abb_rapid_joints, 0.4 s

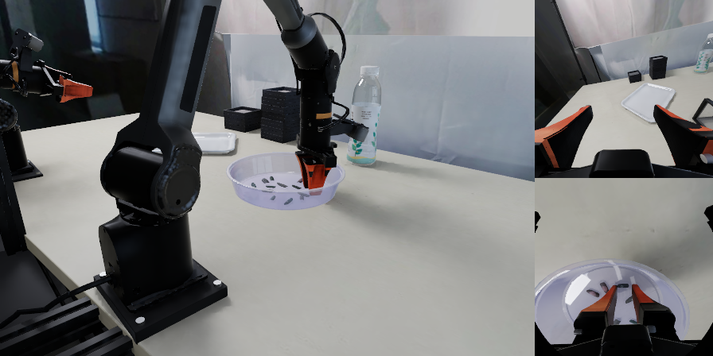R joints 15 118 -73 -1 52 43, 366 -249 17, -1 0 -100, -57 -82 1, 28. L joints -2 0 -1 3 16 6, 170 294 177, 98 3 -21, -1 -98 -17, 100. Camera -194 -637 289, 69 63 -36, 67 -74 0
T_ROB_R: MoveAbsJ [14.7,117.9,-73.1,-0.6,51.7,43.2], vmax, fine, tool0;
T_ROB_R: g_MoveTo 27.8;
T_ROB_L: MoveAbsJ [-1.7,0.3,-0.8,2.8,15.7,6.0], vmax, fine, tool0;
T_ROB_L: g_MoveTo 99.8;

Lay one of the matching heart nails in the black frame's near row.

T_ROB_R: MoveAbsJ [14.7,118.7,-72.8,-0.6,49.8,43.2], vmax, fine, tool0;
T_ROB_R: g_MoveTo 28.1;
